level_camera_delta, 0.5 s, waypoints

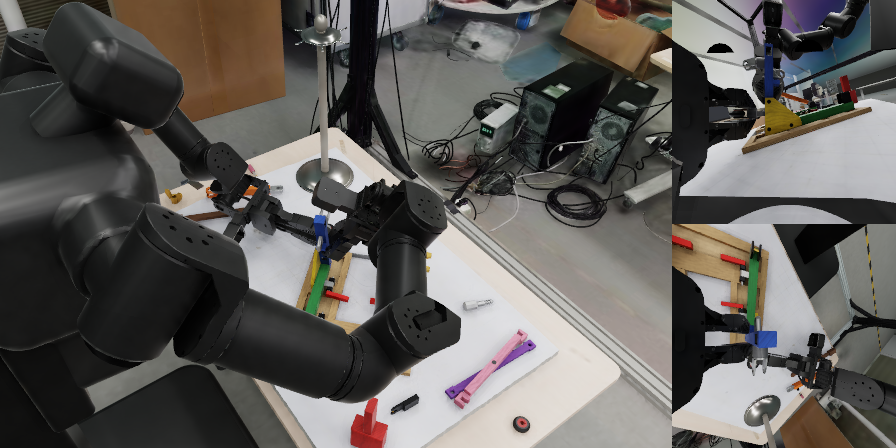R -11 883 841, -44 84 32, 19 -27 95, 18. L -22 909 896, 90 5 -43, 7 96 26, 22. Camera 977, 0 70 72, 100 0 0

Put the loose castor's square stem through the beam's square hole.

R500500500500500500482 L499501494500500500478
